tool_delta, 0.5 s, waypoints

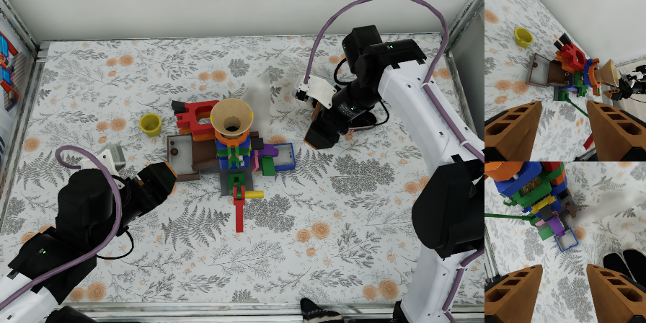R 142 697 394, -48 87 -1, 35 20 91, 59. L -164 661 270, 41 54 74, 71 -70 11, 59. Camera 845, -1 91 42, 100 1 0

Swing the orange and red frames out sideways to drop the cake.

done
